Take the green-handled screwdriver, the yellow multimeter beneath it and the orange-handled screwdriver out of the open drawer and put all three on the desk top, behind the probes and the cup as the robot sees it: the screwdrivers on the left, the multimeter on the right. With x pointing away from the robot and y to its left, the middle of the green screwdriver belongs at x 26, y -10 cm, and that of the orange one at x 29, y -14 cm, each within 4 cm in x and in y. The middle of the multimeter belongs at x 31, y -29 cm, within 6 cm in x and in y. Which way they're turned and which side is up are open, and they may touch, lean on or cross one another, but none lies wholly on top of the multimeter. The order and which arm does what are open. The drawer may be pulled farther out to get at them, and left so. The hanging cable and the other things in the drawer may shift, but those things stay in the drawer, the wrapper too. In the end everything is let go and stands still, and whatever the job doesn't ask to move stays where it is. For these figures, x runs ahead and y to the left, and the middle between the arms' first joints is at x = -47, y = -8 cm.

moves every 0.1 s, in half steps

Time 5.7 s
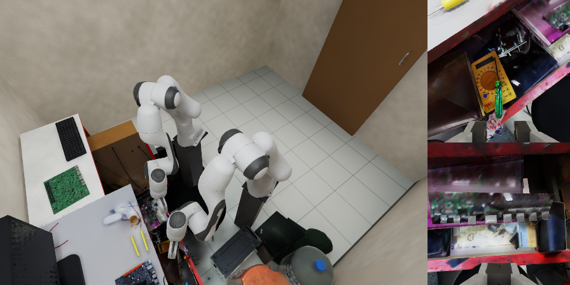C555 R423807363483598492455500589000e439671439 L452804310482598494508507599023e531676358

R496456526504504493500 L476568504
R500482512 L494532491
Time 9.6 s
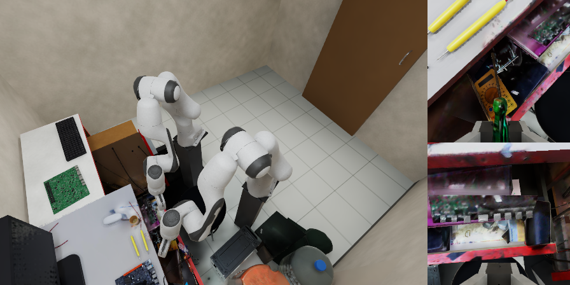C555 R423804365485599493456500590000e439669444 L445793309480598496527510596012e534673358

L424490474500538500490
L419498471500538500490
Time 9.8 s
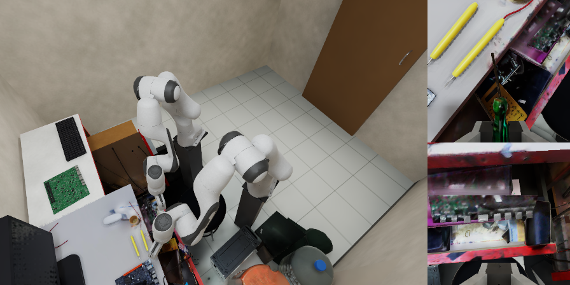C555 R423804365485599493456500590000e439669444 L438792306479598499541510591012e531677355

L419500468499538502490
L420498469499538502490
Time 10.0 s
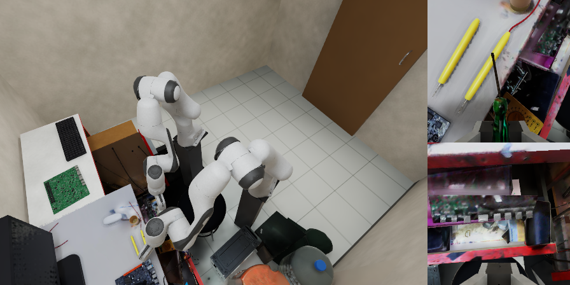C555 R423804365485599493456500590000e439669444 L429792303478598501553511584012e528682351

L419496468499538502490
L419498471500538500490
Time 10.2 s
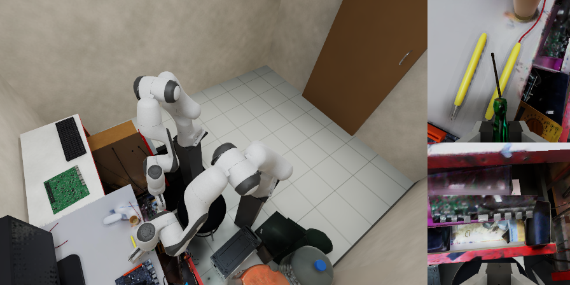C555 R423804365485599493456500590000e439669444 L421791300478598503565512575012e524688348

L418498470500538500490
L418498470500538500490
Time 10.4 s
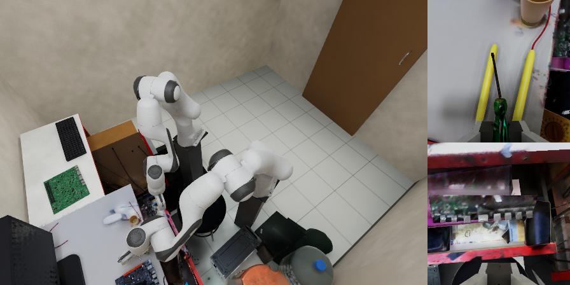C555 R423804365485599493456500590000e439669444 L413791297478597506575513565012e520695345

L418496470499538502490
L419498471497538501490
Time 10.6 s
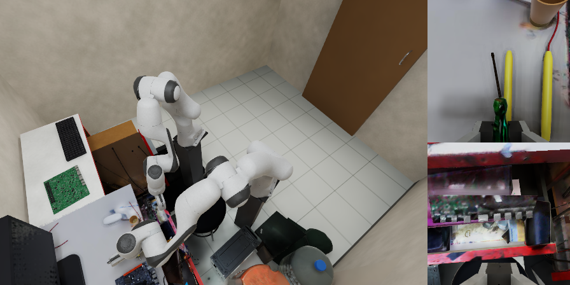C555 R423804365485599493456499590000e439669444 L405791293478597508583514554012e516704342

L440520479498526499490
L459540486501516498490
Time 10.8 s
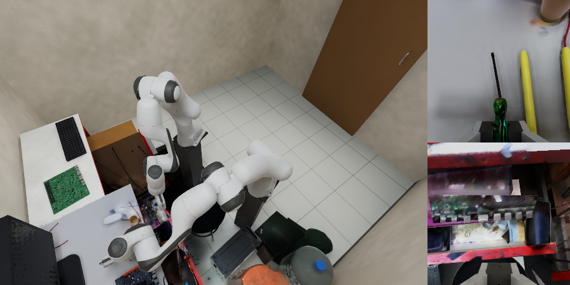C555 R423804365485599493456499590000e439669444 L400793291480597509587514547012e512713342

L480550494500508500490
L490542496
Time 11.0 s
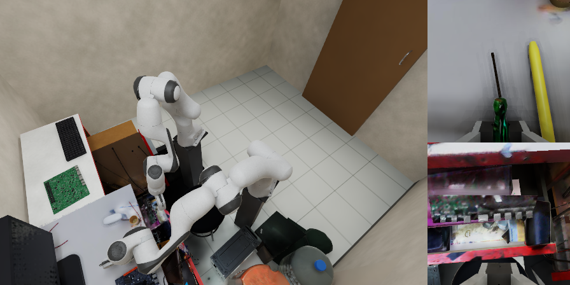C555 R423804365485599493456499590000e439669444 L398799291480597510588514545012e510719341

L496522502
L496510502
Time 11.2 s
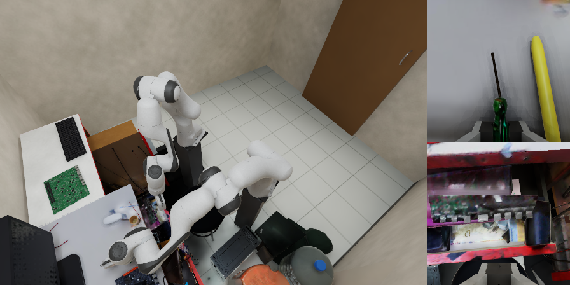C555 R423804365485599493456499590000e439669444 L398801291480597510588514545012e510721341

L497502501
hold
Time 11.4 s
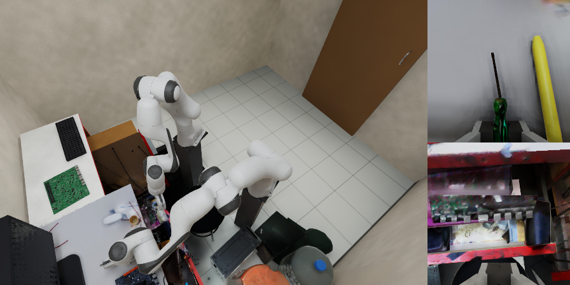C555 R423804365485599493456499590000e439669444 L398801291480597510588514545012e510721341

hold
hold
hold
